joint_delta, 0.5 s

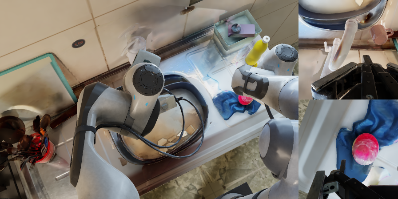R joints -22 11 -14 -142 6 153 19, 378 -527 104, -1 1 -100, 86 51 0, 88. L joints 5 -1 -39 -121 15 135 -44, 519 -74 352, 34 1 -94, -1 100 0, 0. Camera 182 28 1303, 27 -13 -95, -44 -90 0

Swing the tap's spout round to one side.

R471601539508555598448500 L464559464539575488391499
